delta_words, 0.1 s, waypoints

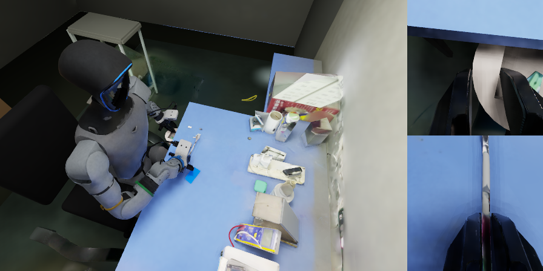R -63 768 417, 28 68 67, 92 -1 -38, 8. L -138 811 593, 58 81 -10, -15 -1 -99, 20. Camera 782, 1 82 57, 100 -1 0

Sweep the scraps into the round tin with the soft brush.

R left 19 away 12 ccw 2 close 8 L down 1 near 1 tipaway 0 close 20
